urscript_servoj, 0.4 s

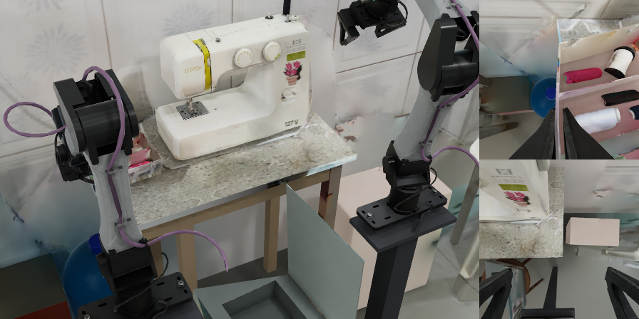R joints -14 74 90 -79 -6 -12, 272 -346 315, 47 0 -89, -1 -100 0, 90. L joints 1 92 38 10 9 0, 396 285 81, 71 -13 -69, -8 -99 11, 7. Camera -711 441 903, 71 -35 -61, -44 -90 0
servoj([-0.2395, 1.2891, 1.5701, -1.3787, -0.1092, -0.2011]) # right
rq_move(0) # right
servoj([0.0230, 1.6139, 0.6618, 0.1829, 0.1522, -0.0067]) # left
rq_move(236) # left

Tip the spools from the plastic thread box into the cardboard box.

servoj([0.0220, 1.6088, 0.6560, 0.1942, 0.1677, -0.0054]) # left
rq_move(255) # left
